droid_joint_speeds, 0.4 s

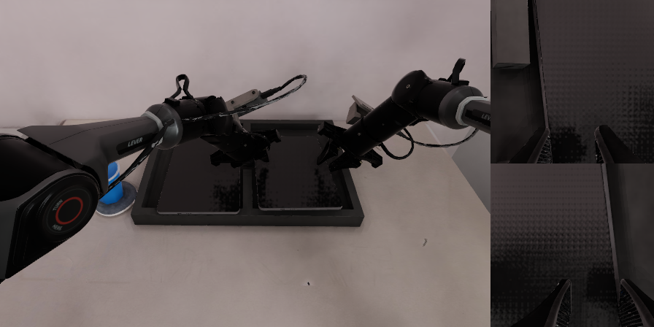R joints 4 124 -98 29 57 3, 474 -165 58, 19 45 -87, -16 -86 -49, 29. L joints -29 127 -100 -23 32 -19, 484 -20 57, 40 -44 -80, -1 -88 48, 29. Camera 10 11 512, 71 0 -70, 0 -100 1

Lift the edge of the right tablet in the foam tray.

[-0.08, 0.00, 0.11, -0.04, -0.11, -0.10, 0.70, 0.09, 0.02, 0.11, -0.02, -0.08, 0.12, 0.70]
